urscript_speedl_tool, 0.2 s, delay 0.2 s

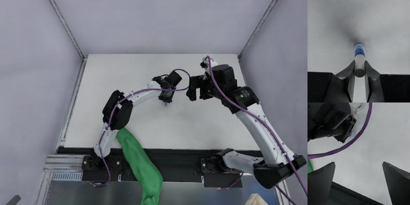R 181 654 433, -35 62 70, 93 17 32, 88. L 57 882 521, 18 90 41, 91 1 -41, 16. Camera 945, -2 87 50, 100 2 0

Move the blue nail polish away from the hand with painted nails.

speedl(in_tool([0.000, 0.000, 0.000, 0.00, 0.00, 0.00]), a=5) # right
rq_move(0) # right
speedl(in_tool([0.001, 0.002, 0.000, 0.00, 0.00, 0.00]), a=5) # left
rq_move(255) # left
